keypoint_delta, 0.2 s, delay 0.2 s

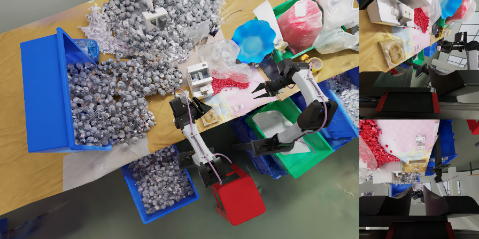R 416 953 294, -58 78 -25, 32 -6 -94, 31. L 143 939 211, 65 53 55, 46 -85 26, 46. Camera 1117, 0 99 16, 100 0 0

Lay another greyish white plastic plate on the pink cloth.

R516502498558534516552539536 L467494500477555489456525493
